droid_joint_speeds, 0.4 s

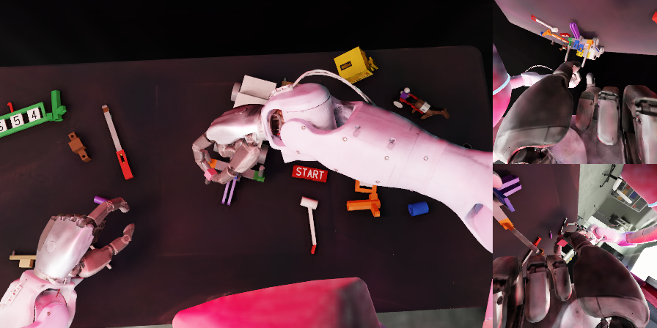R joints 86 -30 -7 84 -66 23 3, 389 71 179, -53 44 -72, -81 -51 29, 13, tips -48 -78 196, -45 -98 196, -28 -75 101, -8 -76 93, 11 -84 84. L joints -5 -85 51 112 -89 -50 18, 329 234 149, 36 -70 -62, 92 15 36, 24, tips -47 78 195, -45 111 193, -28 79 97, -7 80 91, 12 87 82. Camera 240 24 946, 20 -2 -98, -11 -99 0

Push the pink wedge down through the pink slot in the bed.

[0.18, 0.05, -0.12, -0.13, -0.53, 0.01, 0.42, 1.00, 0.000, 0.000, 0.000, 0.000, 0.000, 0.000, 0.000, 0.000, 0.000, 0.000, 0.000, 0.000, 0.000, 0.000, 0.000, -0.01, 0.00, 0.01, 0.00, 0.00, 0.00, 0.00, 0.73, 0.000, 0.000, 0.000, 0.000, 0.000, 0.000, 0.000, 0.000, 0.000, 0.000, 0.000, 0.000, 0.000, 0.000, 0.000]
